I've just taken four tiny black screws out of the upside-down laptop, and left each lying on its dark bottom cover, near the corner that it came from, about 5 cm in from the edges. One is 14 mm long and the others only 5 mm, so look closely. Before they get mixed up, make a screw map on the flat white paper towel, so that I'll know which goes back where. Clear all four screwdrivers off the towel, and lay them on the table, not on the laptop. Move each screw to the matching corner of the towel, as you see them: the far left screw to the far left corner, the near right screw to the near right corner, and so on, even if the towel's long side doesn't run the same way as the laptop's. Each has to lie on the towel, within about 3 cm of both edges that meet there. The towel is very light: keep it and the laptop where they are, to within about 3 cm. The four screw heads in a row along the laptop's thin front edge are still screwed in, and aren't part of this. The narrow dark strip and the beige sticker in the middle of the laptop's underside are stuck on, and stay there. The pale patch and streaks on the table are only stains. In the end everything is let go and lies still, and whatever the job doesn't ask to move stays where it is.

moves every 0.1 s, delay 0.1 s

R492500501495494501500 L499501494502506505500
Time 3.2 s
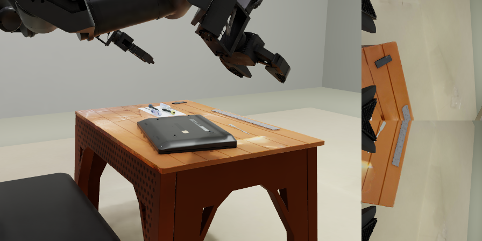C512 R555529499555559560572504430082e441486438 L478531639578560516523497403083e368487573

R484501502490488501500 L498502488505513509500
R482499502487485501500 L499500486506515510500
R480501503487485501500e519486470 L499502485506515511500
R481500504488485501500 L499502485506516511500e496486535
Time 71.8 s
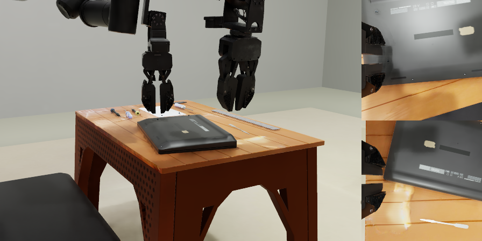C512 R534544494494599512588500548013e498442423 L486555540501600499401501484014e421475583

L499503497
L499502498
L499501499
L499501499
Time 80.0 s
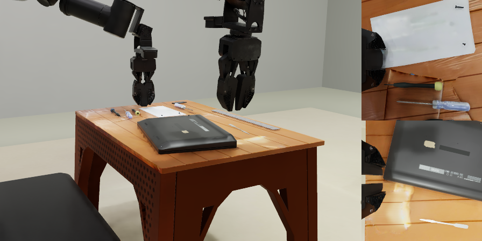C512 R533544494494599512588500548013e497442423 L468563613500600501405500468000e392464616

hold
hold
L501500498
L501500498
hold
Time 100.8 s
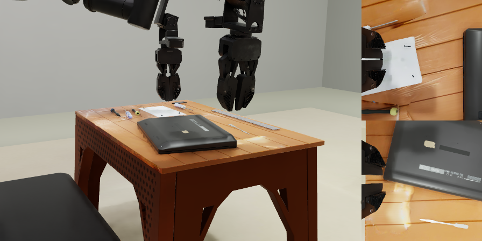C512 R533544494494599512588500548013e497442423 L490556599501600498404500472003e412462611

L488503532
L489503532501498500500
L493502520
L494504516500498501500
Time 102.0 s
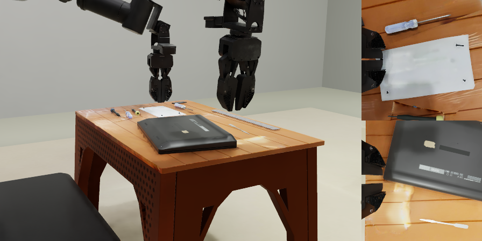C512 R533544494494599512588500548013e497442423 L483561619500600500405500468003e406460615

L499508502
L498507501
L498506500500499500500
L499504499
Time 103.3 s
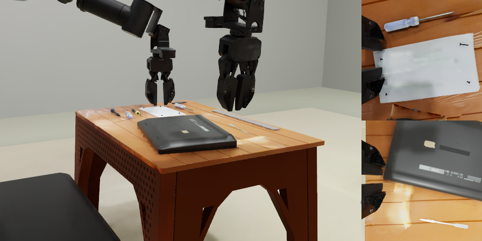C512 R533544494494599512588500548013e497442423 L482564620500600500406500467029e406461615

L496476509
L494474513
L489475517
L488477517
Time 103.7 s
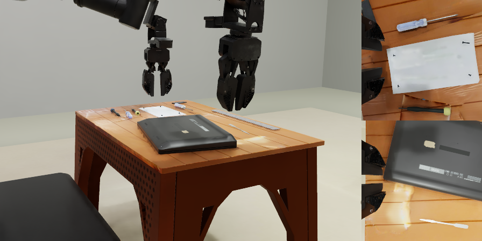C512 R533544494494599512588500548013e497442423 L479555623500600500406500467029e401457619

L487479519
L487480518
L492487511
L499495504
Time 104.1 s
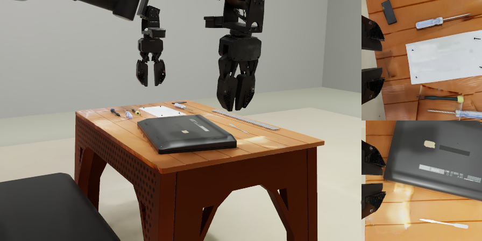C512 R533544494494599512588500548013e497442423 L474548629500600500406500467029e395453624

L501498499
hold
hold
hold
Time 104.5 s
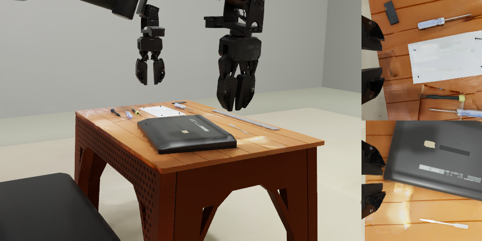C512 R533544494494599512588500548013e497442423 L473547629500600500406500467029e394452624

hold
hold
hold
hold
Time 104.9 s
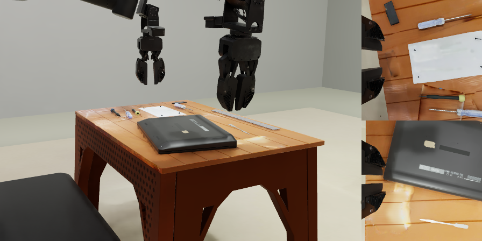C512 R533544494494599512588500548013e497442423 L473547630500600500406501467029e394452624

hold
hold
hold
hold
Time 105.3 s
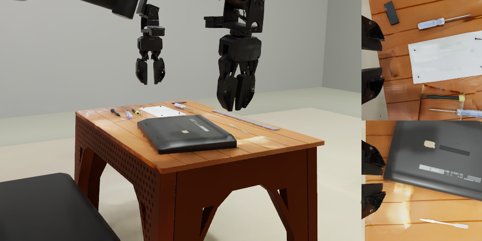C512 R533544494494599512588500548013e497442423 L473547630500600500406501467029e394452624

hold
hold
hold
hold
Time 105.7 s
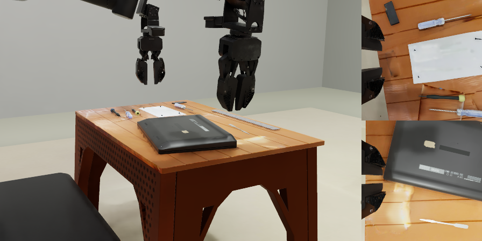C512 R533544494494599512588500548013e497442423 L473547630500600500406501467029e394452624

done
